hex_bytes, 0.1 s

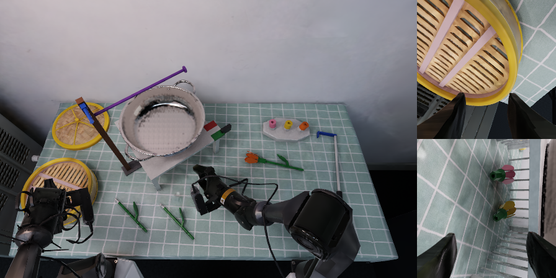R -33 766 301, -61 42 67, -21 -91 37, 60. L -440 710 183, -45 88 17, 28 32 -91, 36. Camera 849, 0 87 50, 100 0 0

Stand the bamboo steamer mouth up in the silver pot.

7FB8007FF7FB8058116787DA7FD8167B47DC850A41
